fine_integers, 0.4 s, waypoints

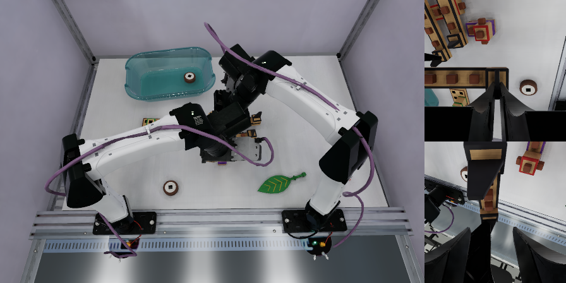R 220 -12 225, -1 43 -90, 6 -90 -43, 51. L 161 12 192, 20 -29 -94, -97 9 -23, 6. Camera -165 17 872, 48 0 -88, -1 -100 -1
21982,-1163,22456,-26973,-777,-39,5111,16056,1187,19201,20176,-22829,5475,557

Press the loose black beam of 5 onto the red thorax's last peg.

21986,-1159,22467,-26978,-772,-40,5212,16217,271,20286,20186,-22351,6139,0
